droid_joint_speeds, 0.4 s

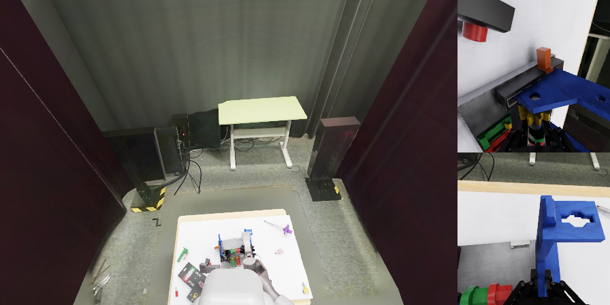R joints -4 12 -34 -96 30 34 -41, 430 -103 78, 71 -1 -70, 1 -100 3, 10. L joints 3 9 46 -94 -109 -41 32, 392 10 63, 70 -15 -70, 71 8 69, 20. Camera -55 -9 1386, 71 -2 -71, -6 -100 -3

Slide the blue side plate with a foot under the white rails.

[0.00, -0.03, -0.02, 0.02, -0.01, 0.00, -0.02, 1.00, 0.00, 0.00, 0.00, 0.00, 0.00, 0.00, 0.00, 1.00]
